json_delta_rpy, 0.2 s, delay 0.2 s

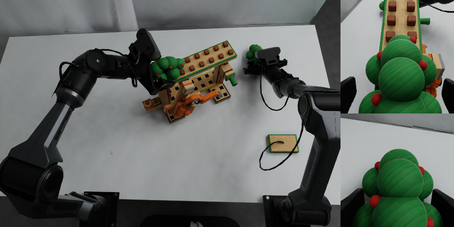R 566 -274 26, 84 19 -51, 22 -98 0, 73. L 370 73 269, 31 -65 -70, -91 -42 0, 93. Camera -2 -2 869, 37 8 -93, 2 -100 -8

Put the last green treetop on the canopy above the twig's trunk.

{"right": {"grip": 0.32}, "left": {"position": {"x": -12.6, "y": 10.8, "z": 21.6}, "rotation": {"roll": -0.8, "pitch": -0.6, "yaw": -0.9}, "grip": 0.94}}
